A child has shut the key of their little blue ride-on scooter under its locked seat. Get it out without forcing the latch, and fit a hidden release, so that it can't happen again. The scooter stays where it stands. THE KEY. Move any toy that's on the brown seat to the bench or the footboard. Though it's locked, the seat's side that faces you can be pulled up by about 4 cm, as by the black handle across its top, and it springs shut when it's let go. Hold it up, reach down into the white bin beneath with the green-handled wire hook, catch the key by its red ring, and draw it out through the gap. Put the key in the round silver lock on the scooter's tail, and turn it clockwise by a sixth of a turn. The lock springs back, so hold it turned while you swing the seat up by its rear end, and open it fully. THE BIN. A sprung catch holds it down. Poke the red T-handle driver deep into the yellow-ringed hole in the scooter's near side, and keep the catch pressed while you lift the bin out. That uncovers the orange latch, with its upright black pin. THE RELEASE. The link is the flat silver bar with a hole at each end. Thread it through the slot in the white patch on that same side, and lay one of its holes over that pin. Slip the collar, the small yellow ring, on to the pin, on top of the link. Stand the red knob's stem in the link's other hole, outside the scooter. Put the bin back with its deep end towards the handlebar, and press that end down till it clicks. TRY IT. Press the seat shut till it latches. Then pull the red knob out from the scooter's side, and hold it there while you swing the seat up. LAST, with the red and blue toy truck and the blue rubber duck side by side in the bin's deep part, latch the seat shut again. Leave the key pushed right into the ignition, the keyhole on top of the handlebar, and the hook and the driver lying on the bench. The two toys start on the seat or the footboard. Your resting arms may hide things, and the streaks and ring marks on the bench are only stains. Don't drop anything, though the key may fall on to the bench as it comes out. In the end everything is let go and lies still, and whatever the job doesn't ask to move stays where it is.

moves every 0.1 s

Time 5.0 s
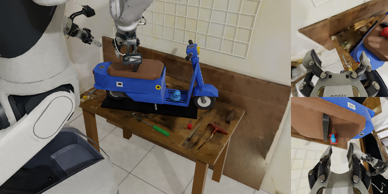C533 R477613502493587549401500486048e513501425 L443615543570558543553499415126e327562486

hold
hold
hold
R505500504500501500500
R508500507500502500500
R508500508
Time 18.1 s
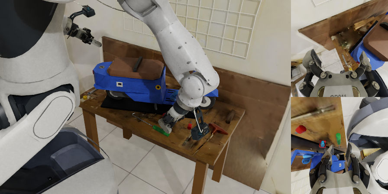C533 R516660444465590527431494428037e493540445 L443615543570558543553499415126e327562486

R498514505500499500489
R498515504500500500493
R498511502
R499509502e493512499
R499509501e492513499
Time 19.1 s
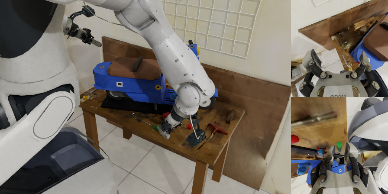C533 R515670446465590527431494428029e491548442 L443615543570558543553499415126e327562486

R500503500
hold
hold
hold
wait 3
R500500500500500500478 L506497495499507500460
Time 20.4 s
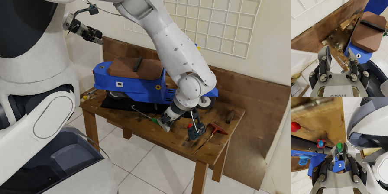C533 R513659446463589528430494429016e490541446 L450612536580558515522494403046e327560498

R490466491503507506490 L512493494500515500480
R485468488505509509490 L511494495500513499492
R487477490504508507490 L508496495499511500500
R487477490504509508490 L508496495499511500500
R483471491506510510490e520480491 L511495493499513499500
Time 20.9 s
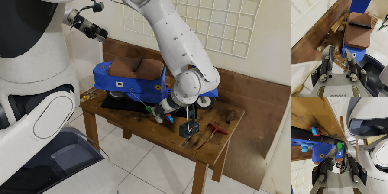C533 R507646442456581540423489437016e492534448 L454609532582557496501492400033e330559507

R488478491504508507490e520480489 L509496495499510499500
R490476503506509509490 L509495495499511500500
R486470507507511512490 L511494491499516500500
R489470513504513511490 L508495497514519496500
R491473521501512510490e510468495 L503499502527520493500
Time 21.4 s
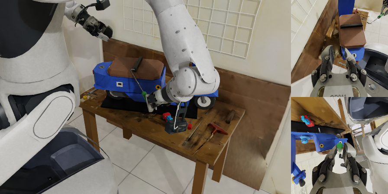C533 R500633442452568555415478452016e499526444 L459606529580556478474500404033e335559516

R494478521500509507490e511468493 L500502499522516495500
R498479526501509506490 L500500499520515495500
R497481530501509508490 L500500500523517494500
R497481533500509508490e504475495 L499501499524518494500
R498488521500505504490e508479491 L499501499514510497500e499488514
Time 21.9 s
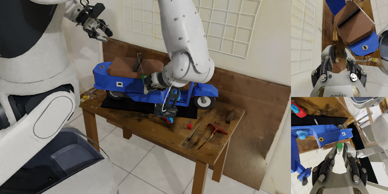C533 R497623456452562562412465467016e502512442 L459607529580556478448545428033e334553522

R499485524502506504490 L499501499514510497500
R497483528500508507490 L500500499522516494500
R497480533500509508490e500480496 L501499499523518494500
R498487521501505505490e505484492 L500500499514511497500
R498486522501506505490 L500500500515510496500
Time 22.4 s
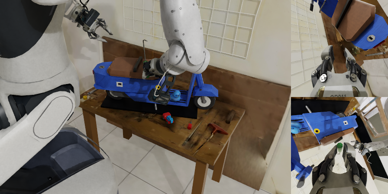C533 R497616469454557569413456479016e503504440 L459607529579557478440569461033e334548529

R497484527500508507490 L500500500522515494500
R495480532501508507490e496483499 L500500498524518494500
R496488519500505504490e501487495 L500499498514511496500
R496489514499506509490 L511497490502510496500
R495490512497508514490 L523495482498514495500
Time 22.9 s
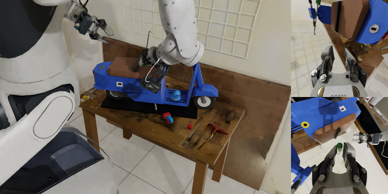C533 R495609479456551574419442492016e503499438 L461606526579555471442581494033e337546532

R495491511498508515490 L530493481498515494500
R496492509498508516490e513500485 L531493481498515493500
R496494507497508517490e527499465 L530493481498515493500
R497491508498508517490 L530494481498515494500
R496489510498509517490 L530494481497515493500
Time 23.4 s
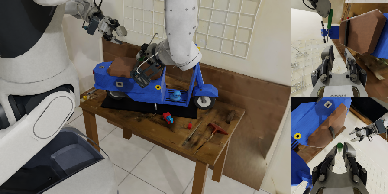C533 R492606483453543577440420507016e511500427 L476603514573543447452588506033e354554535

R496490510498509517490 L530494481497515493500
R495491509499507515490 L527495484498514495500
R496493506499506512490 L524495487499512495500
R497495505499505510490e508507481 L520496490499509496500
R497497503499503506490e507507481 L511499494499504498500
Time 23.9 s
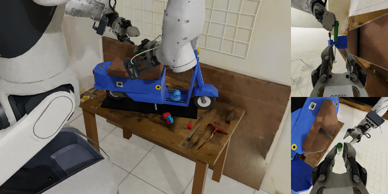C533 R490603486453535581460410516016e518503413 L487600506563535431462592512033e372558535

R498498502499503505490 L509499495500504498500
R497497503499503506490 L509499494500505498500
R496498501499502505490e506508482 L510497494499504498500
R497498501500502504490e507510476 L507499496499504499500
R499497502500502504490 L506500496500504499500
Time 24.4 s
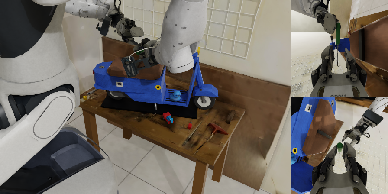C533 R490602486454532583468407519016e520506406 L491600503559532426466593513033e378558534

R497498502499501504490 L507499497500503499500
R498499501499502504490e504510481 L507498496500503499500
R498499501500502504490e505513475 L506499496500503499500
R499497502501502503490 L504499497
R499498502 L502500499
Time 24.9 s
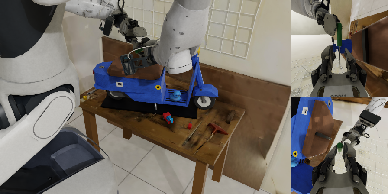C533 R489601487455530584474405520016e521510400 L493599502556531423468594515033e383558534

Re501502494
Re501502494
hold
R498501499
R498501499
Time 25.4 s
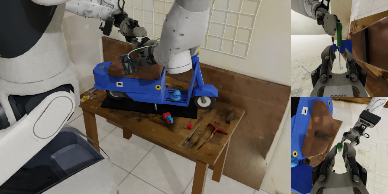C533 R489601487455530584474405520016e522511398 L493599502556531423468594515033e383558534

hold
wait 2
L504503494
L508504489
L508504488500500499500
L504502494
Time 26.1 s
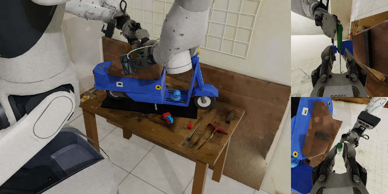C533 R489601487455530584475405520016e522511398 L496600498556531423468594515033e385559532

L503503495
L504503495
L504503494
L504503495
L504502495
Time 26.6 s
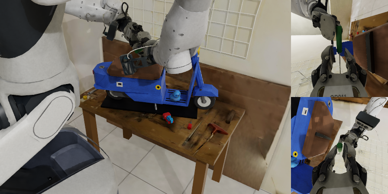C533 R489601487455530584475405520016e522511398 L498602495556531423468594515033e387560531

L504502495
L503501496
L501501498
hold
hold
hold
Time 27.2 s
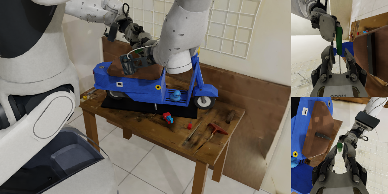C533 R489601487455530584475405520016e522511398 L499602494556531423468594515033e388560530

L500500500500500499474
L500500500500500499474
L500501500500500500486
L500500500499500500491
L500500500499500500491
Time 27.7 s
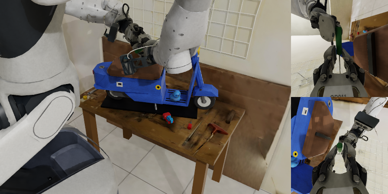C533 R489601487455530584475405520016e522511398 L499602494556531423469594515017e388560530

L500500500500500500491
hold
hold
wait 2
R500500500500500500517
R500500500500500500517
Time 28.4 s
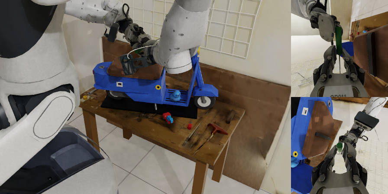C533 R489601487455530584475405520024e522511398 L499602494556531423469594515016e388560530

R500500500500500500513
hold
hold
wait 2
R497498488500502503500
R495496476499504507500
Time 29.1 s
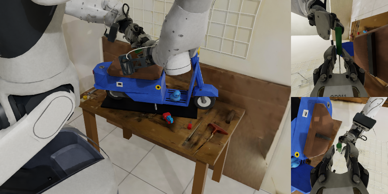C533 R488600484455528585478405520032e522511395 L499602494556531423469594515016e388560530

R497498481499507511500e501514463 L498500504501496507490
R500498494499509514500e500522465 L497501508503491513490
R501498501500511516500 L496499508504490514490
R499498502500511515500 L496499507503491514490
R498500501500510515500 L496498508503491514490
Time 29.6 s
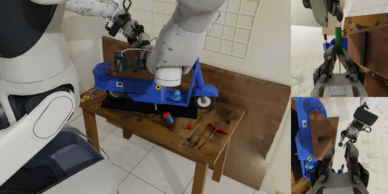C533 R488599482465519592507403523032e521519384 L497604499558549435445582513016e383558533

R499500502500510515500e495523479 L496499508503491514490
R500501502500510515500e494524477 L497498508503491513490
R501499502500511516500 L498499509504490513490
R499499503500510516500 L498498509504490514490
R499499503500509516500 L498497508503491514490
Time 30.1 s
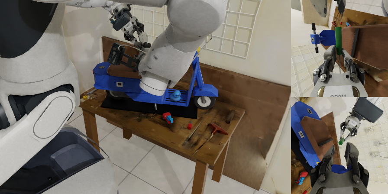C533 R488599483478511597538409519032e519528377 L494605504552569449422563506016e382558534

R499500503500509515500e493518487 L500496503502495507490
R500500503500510515500e492519485 L502496500e501493507
R501500503500511516500 L501499498e500491509
R499499503500510516500
R499500503499510515500
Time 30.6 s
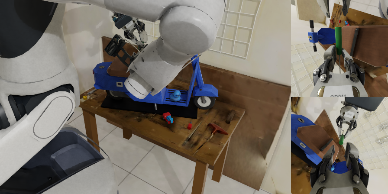C533 R489599485495508600564424510032e517535373 L495604504551571451420560504016e383556536

R499500503500510515500
R500500504500510516500e492516490 Le500492508
R498500504500509516500e491517489 Le501490509
R501499503500510516500 L500501502
R500499503500510515500
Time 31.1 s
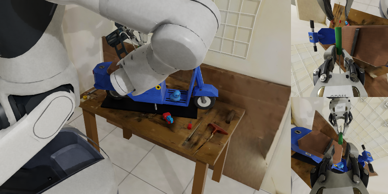C533 R490599487511510599584445496032e514542371 L495604504551571451420560505016e384553538

R500500511500506508500
R499500517 Le500491507
R502500517e497511505 Le501489509
R502501510e495510498 L499502503
R502502508 L499501501
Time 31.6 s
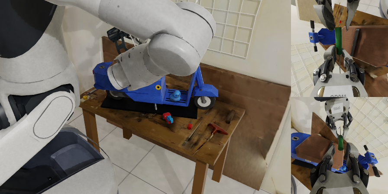C533 R490599493514510599586449493032e513546373 L495604504551571451420560505016e384550540

R502502508
R501501509 Le501492506
R501501508 Le501490508
R501501508 L499501502
R502501507e496507499
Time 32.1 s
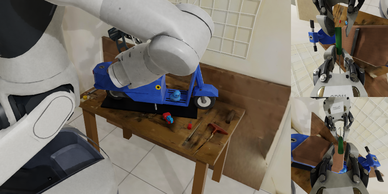C533 R490599497514510599586449493032e513547376 L495604504551571451420560505016e384548542

R502501507e496508498
R502502504 Le502492505
R501501502 Le502492505
hold
hold
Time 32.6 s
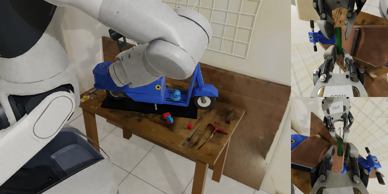C533 R491599498514510599586449493032e512549376 L495604504551571451420560504016e385546543

hold
hold
R500500500500499500474
R500501500500499500474
R501500500500500500485
R500500500500500500490
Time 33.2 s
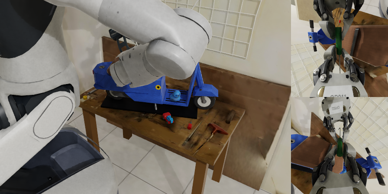C533 R491599498513510599586449493017e512549376 L495604504551571451420560505016e385546543

R500500500500500500490
R500500500500500500490
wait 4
L501500500500500500514
L501500500500500500512
L500500500500500500509
L499502500
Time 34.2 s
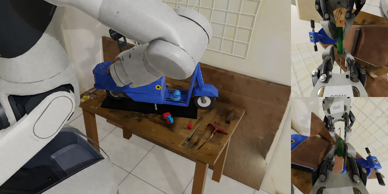C533 R491599498513510599586449493017e512549375 L495603504551571451420560505027e384546544

L499502500
L499502499
L499502500
L493494505
L487486511
R503500485497501505490 L487487510
R505500470494501510490 L489493505502500501500
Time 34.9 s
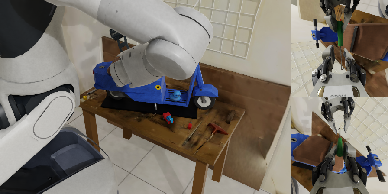C533 R491600494513514598588454495017e512547372 L491598508551571452420560505027e381543546

R507498463494501510490 L489496502e494485509
R504497477497501506490 L492498501e497484509
R504497477496501507490 L492503501506500504500
R504497470495501509490 L491506497508499506500
R508497464494502510490e486479462 L492503493508499505500
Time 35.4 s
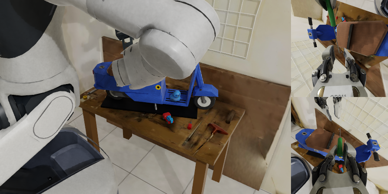C533 R494600479511525596595468497017e509538357 L488598508548578460417555508027e380539548

R505498477496501507490e489487475 L495502494505500503500e505488505
R506498477496502506490 L493504492504500504500e506485506
R505498470495501509490 L490507498509499506500
R508498464494502510490 L490507493509500506500
R506497478496502506490 L494504492505501503500
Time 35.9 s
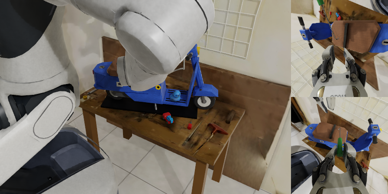C533 R496600465509535593598482498017e502529344 L485599507543585470413548513027e383537549

R503497493501508523490 L492506491506500504500e510491502
R500498499504515542490 L488509491511498508500e517489502
R503498500504518546490 L489509489514500509500
R502499499504518547490 L491509488513500508500
R502499500504518547490 L494512488511500506500
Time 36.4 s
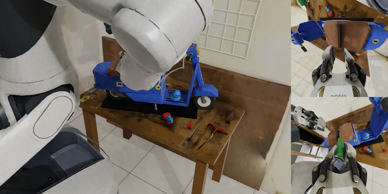C533 R497599464507536593576559472017e500527342 L481603502533594489408534518028e392533548

R502500500503518547490 L496514487508501505500
R500499485499512532490 L501518486503501503500e523491495
R498498470495506517490 L506521488e522488496
R498498464494506514490 L508523492
R496498467494506514490 L509523491
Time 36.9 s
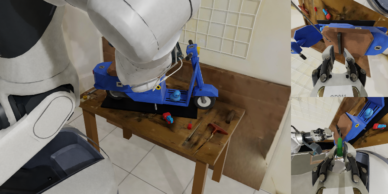C533 R497599452505544590533584457017e494520336 L484611495531595493407531520028e403531545

R497499479496504508490 L505516494
R498498483497503506490e493483495 L502515497e515488497
R498499482496503509490e493481495 L503515498e517484497
R498500482496502508490 L502513502
R499498486498502505490 L501512501
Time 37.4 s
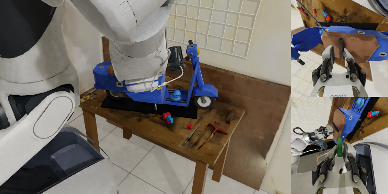C533 R495599443503551586518585450017e489512332 L486617493530595493407531520028e409529543

R500499491499501503490 L500508500
R500499497 L500509500e510491497
L500511500e511489497
L500510504
L500509503
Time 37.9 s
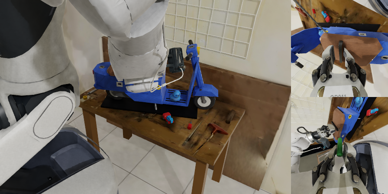C533 R495599442502551586516585449017e488510331 L487620493530595493407531520028e412527541

L501509501
L500510500
L498509500e507495497
L498506500e506494498
L499502503
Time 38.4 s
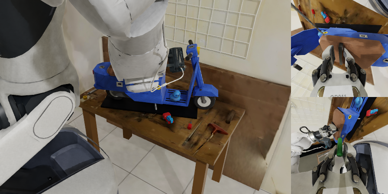C533 R495599442502551586516585449017e488510331 L488623492530595493407531520028e414526540

L499502503
L499502502
L499502502
L499502502
L499502502
L499502502
L499502501
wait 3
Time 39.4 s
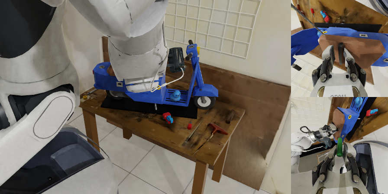C533 R495599442502551586516585449017e488510331 L488623493530595493407530520028e414526540

L499500500500500500472
L499500500500500500472
L501499500500499499485
L502499499500499499487
L502498499500500499487
